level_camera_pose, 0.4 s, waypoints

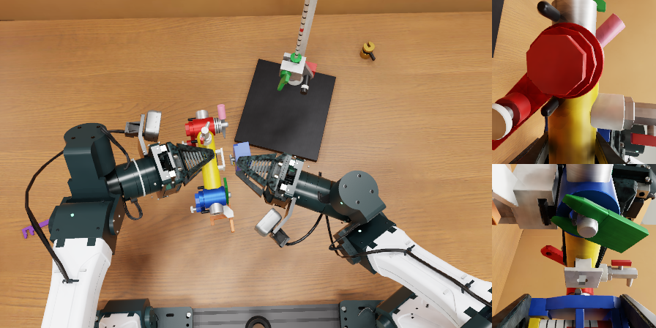R -3 656 215, -94 -6 33, 4 -100 -6, 60. L -63 646 228, 90 24 37, 26 -97 -1, 28. Camera 928, 0 95 32, 100 0 0
R499664304406494533504400494060 L484661307590524537526403499028

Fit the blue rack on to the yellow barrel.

R499663304406494533504400493019 L484661307590524537526403499000
